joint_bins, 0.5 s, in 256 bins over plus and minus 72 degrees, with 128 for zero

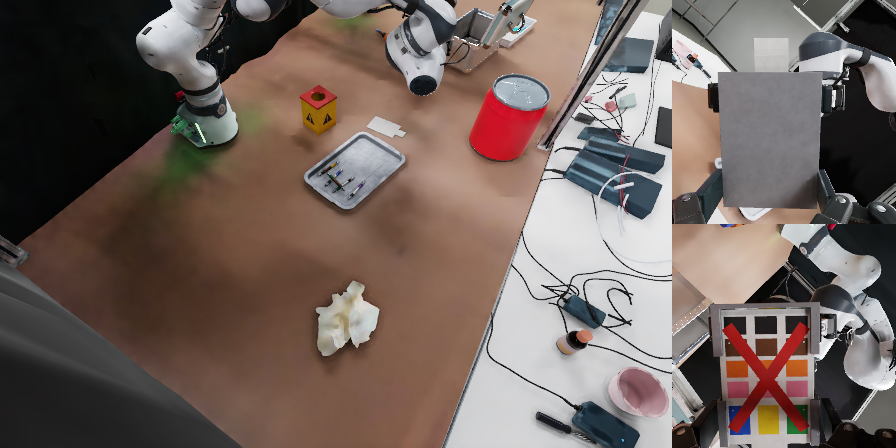R joints 0 42 33 -96 82 112 91, 514 19 299, -29 96 1, -68 -21 70, 83. L joints -8 21 -29 -131 -134 118 121, 467 18 252, 28 -96 0, -68 -20 70, 76. Camera 841 -1129 868, -29 48 -83, 86 52 0

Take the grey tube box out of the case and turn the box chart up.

128 129 128 129 127 127 129 108 128 128 128 128 128 128 128 105
